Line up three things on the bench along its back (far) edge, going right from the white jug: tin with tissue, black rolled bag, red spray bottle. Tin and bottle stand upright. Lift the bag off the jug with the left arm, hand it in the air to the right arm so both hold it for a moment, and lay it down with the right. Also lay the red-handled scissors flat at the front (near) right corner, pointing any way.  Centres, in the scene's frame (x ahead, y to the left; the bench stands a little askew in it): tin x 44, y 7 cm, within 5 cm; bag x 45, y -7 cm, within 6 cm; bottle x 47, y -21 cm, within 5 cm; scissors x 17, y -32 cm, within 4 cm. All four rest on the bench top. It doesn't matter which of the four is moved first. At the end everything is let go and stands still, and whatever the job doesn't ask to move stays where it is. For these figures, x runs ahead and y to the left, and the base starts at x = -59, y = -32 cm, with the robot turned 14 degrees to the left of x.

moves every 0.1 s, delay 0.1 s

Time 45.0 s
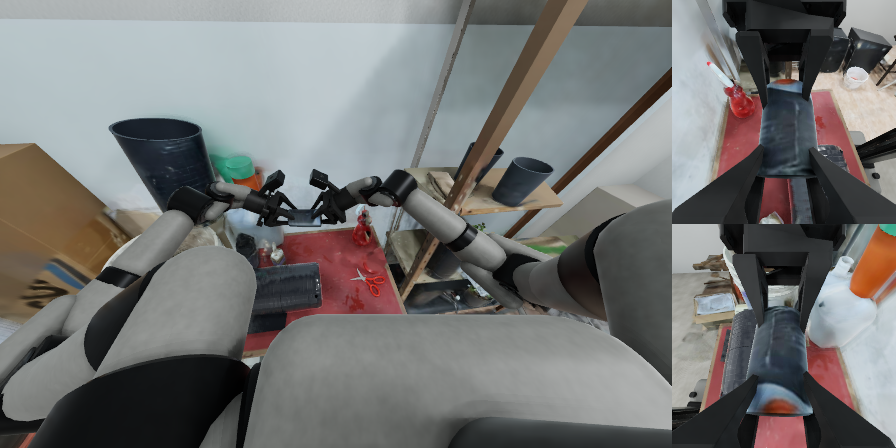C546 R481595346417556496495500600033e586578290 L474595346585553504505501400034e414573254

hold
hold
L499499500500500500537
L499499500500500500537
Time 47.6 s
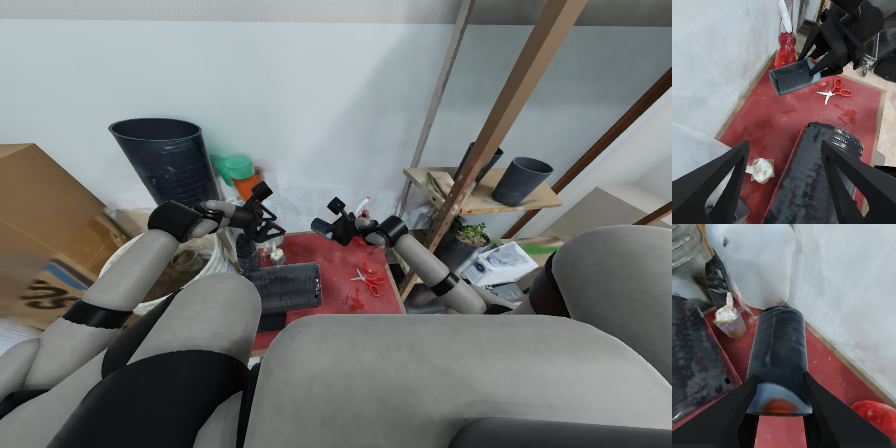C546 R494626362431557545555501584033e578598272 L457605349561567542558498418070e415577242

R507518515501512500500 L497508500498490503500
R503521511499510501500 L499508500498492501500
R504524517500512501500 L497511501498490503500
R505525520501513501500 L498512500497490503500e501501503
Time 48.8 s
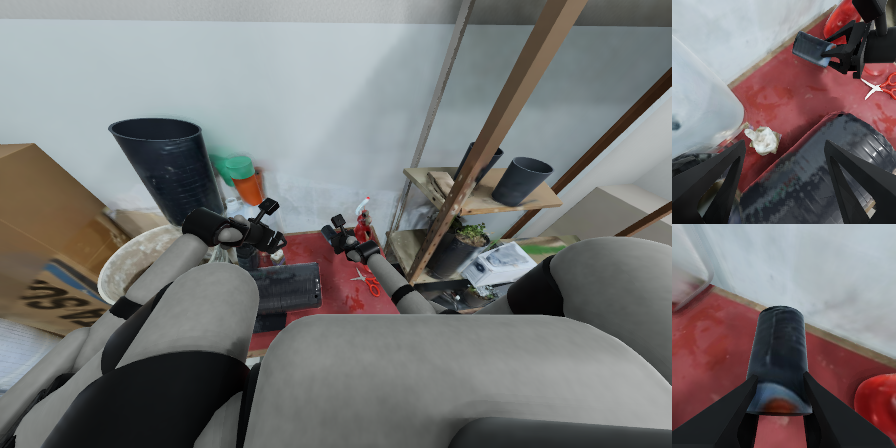C546 R498658380455557568583500555033e556603273 L452622349533581548584497447077e418582246

R497507511501503501500 L494511503496493503505
R499507512502503501500 L493517502494491504505
R501513509501503500500 L494518502494491502500
R500507505 L495508504498494502500
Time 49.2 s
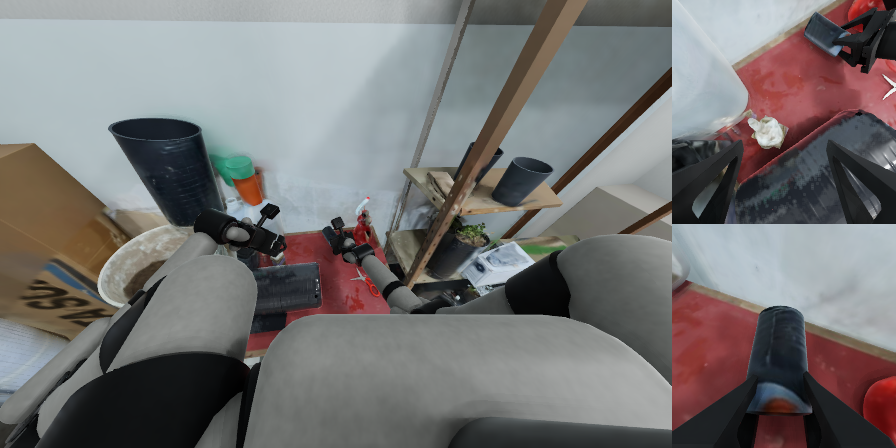C546 R498666384458557571586500550033e550601278 L449630349524586544590497457081e420583250

R499500505 L496505504499496502500
R500497506 L497508502498495502500e501499506
R501499504 L497509501497495502500e501498507
R501501502 L499506501498497501500
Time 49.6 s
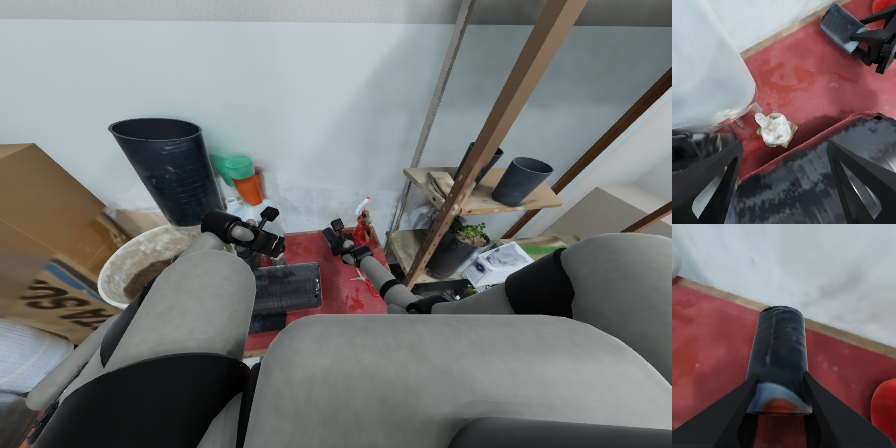C546 R498667385459557571587500550033e548600279 L447633350519588543593498463081e422585252

R500501502 L497504503499497501500
R500500503 L498506501498496501500
R501500503 L498506501498496501500
R501501502 L499505502499497501500e501498505
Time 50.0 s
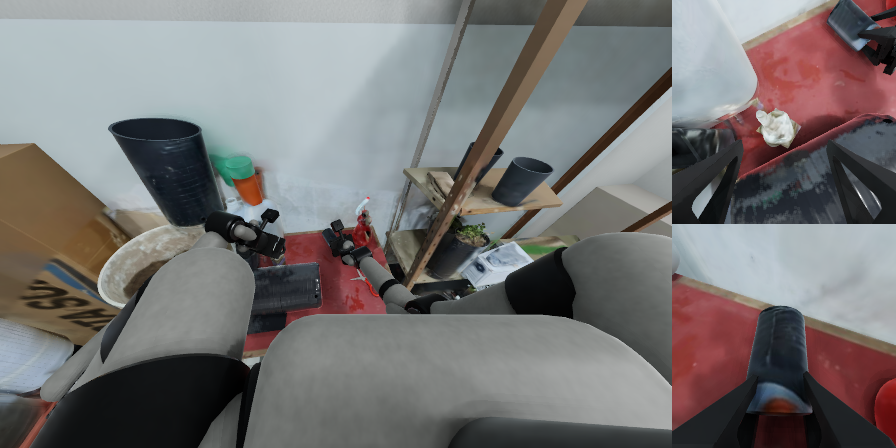C546 R498668385459557571587500550033e548599280 L446636350516590541595498468081e423586254

R502501501500500500539 L499502501e499496504
R502501501500500500539
R502501500500500500527 L499497502
R501500500500500500507 L500498502
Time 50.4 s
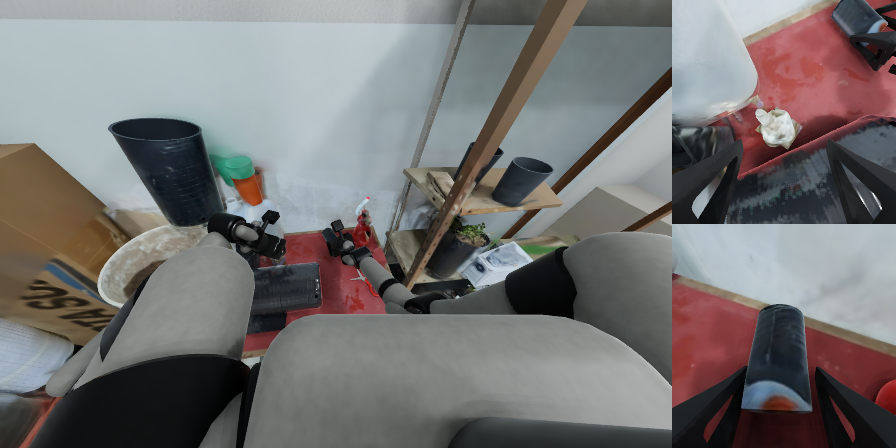C546 R498668385459557571587500550070e547599280 L446638350515590541595498469081e423586255

L499498502
hold
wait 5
R504486494498499499500 L500504500498500501500
R508473487495499498500 L500509500
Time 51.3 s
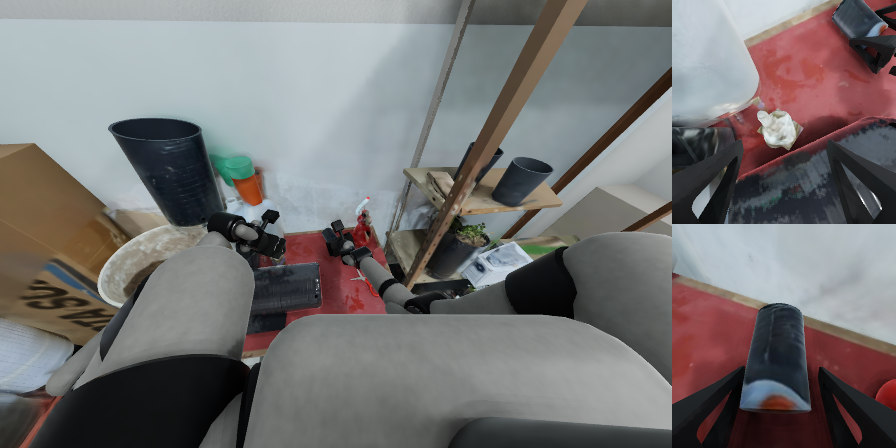C546 R498667385459557571587500550070e549599280 L446638351514590541595499469081e423585255

R510469483494498497500 L500511500497500501500
R516480477493500496500 L501510501
R521490469492501495500 L502508503497500500500
R520494467492501495500 L502507503
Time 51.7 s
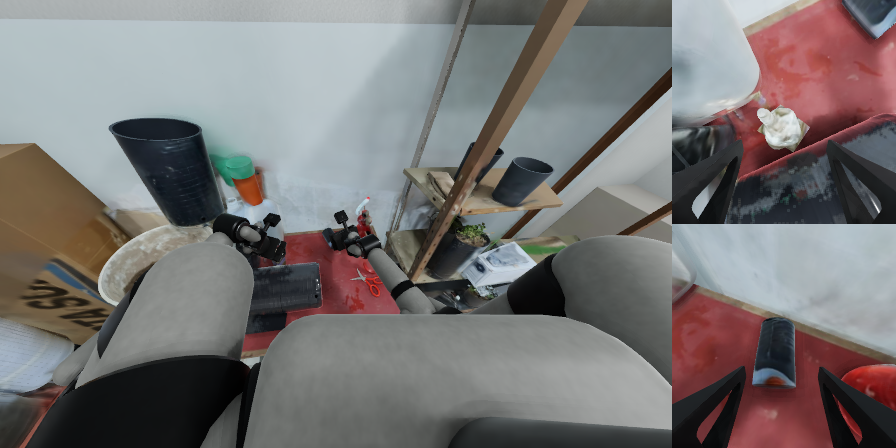C546 R504654378461564566586500550070e558603272 L445643351512592537595500469081e423585257

R520497468492502496495 L503506502498500500500
R521499467492503497495 L503507501497500500500
R521503465492503497500 L504507501
R522505465492503496495 L503506502498501499500
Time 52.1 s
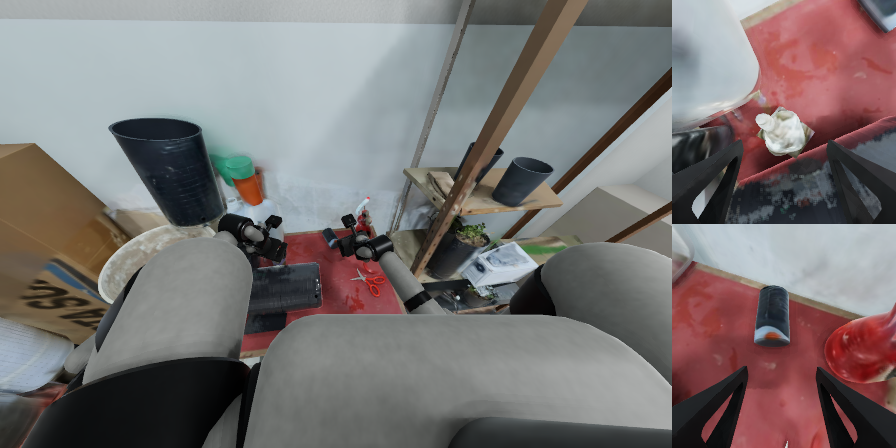C546 R511652368466571562588501548066e564606265 L444646351511593535595500470081e424584260

R522503466492503496495 L504506501497501499500e500495508
R522501467493504496500 L503506501
R524501467493504496500 L502504503499500500500
R522503465492503497500 L502505501498500500500
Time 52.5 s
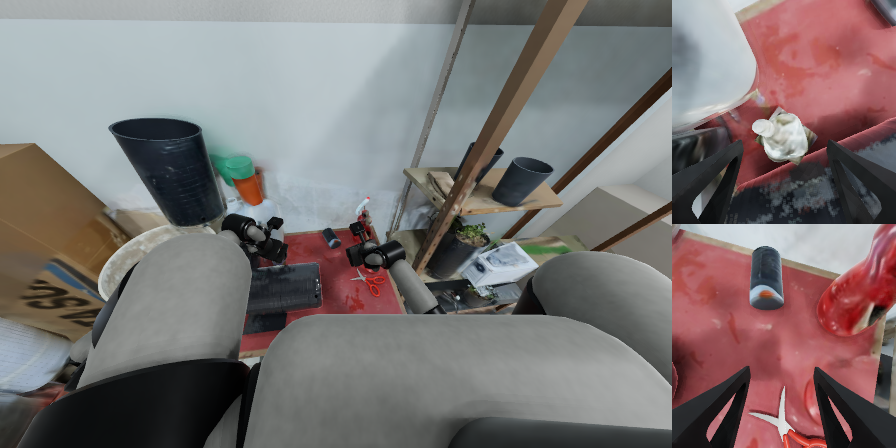C546 R520652356472578556590501544061e568608256 L444649352511594532595500469081e424583262

R523502467492503496500e502503476 L504505501498500500500
R523502467492504496494e500503476 L503505502
R521503466492504497494 L504505501498500500500
R520503466492503497495 L504505501
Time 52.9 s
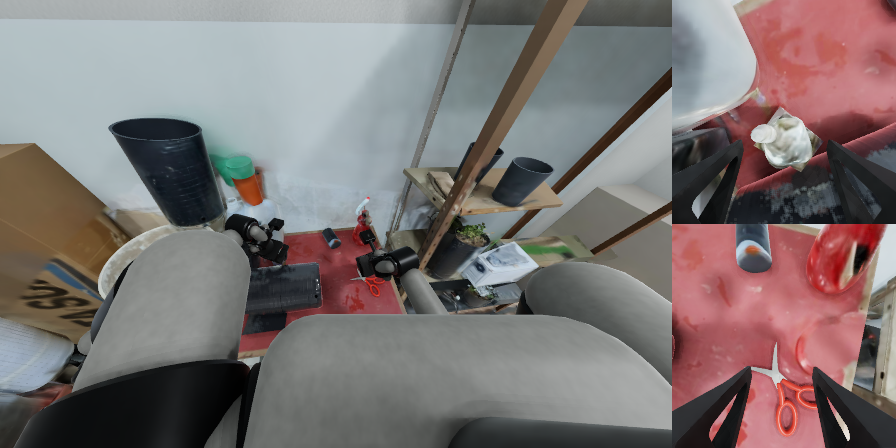C546 R530652342479585549592501538056e569609247 L444652352509595529595501470081e425583264

R518511467492503497500 L505505502498500499500
R514517471492503497500 L504506501497500499500e501495508
R511519474492503497500 L504505500e500494507
R507511483495501498500 L504500502
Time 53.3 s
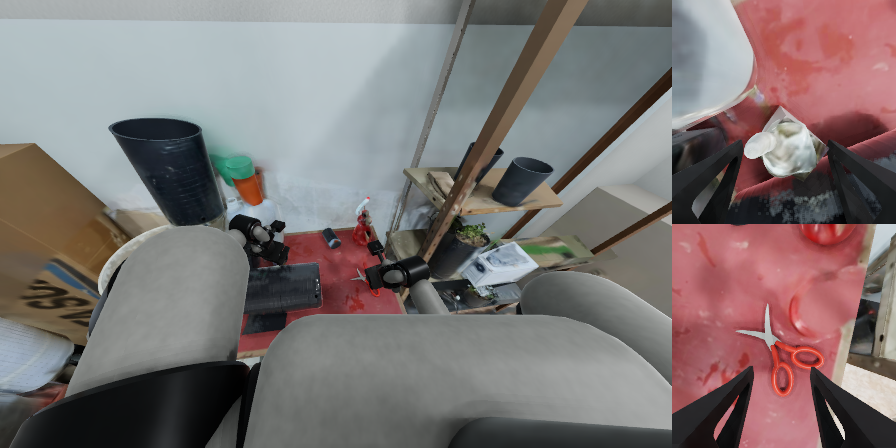C546 R536656333484589542594501534055e570610241 L444654352509596526595500469081e425583266

R504510489497501499500 L501500501
R502512491497501499500 L502502499499500500500
R501513491497501499500 L502503499
R500512493 L502502500
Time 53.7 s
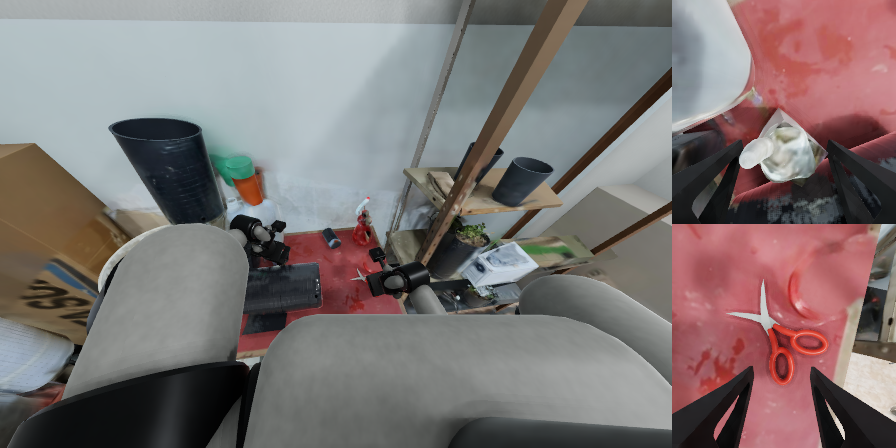C546 R537661328486591538594501533055e570610238 L444655352509596526595499470081e426582267

R500508495499501499500 L503501501499500500500
R501508495 L504500501
R500507495498500499500 L504500501
R500508495 L503501500
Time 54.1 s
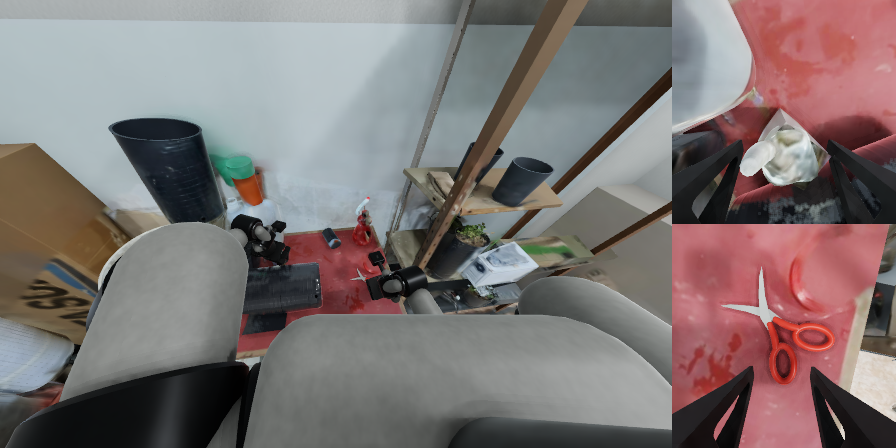C546 R537664327487592537595501532055e569610237 L444655353508596526595500470081e426582268

R500507495498501499500e493501496 L504502499
R500504496e493501497 L503501499
R497502496 L502500499e499496503
R498501497 L502500499e499496503
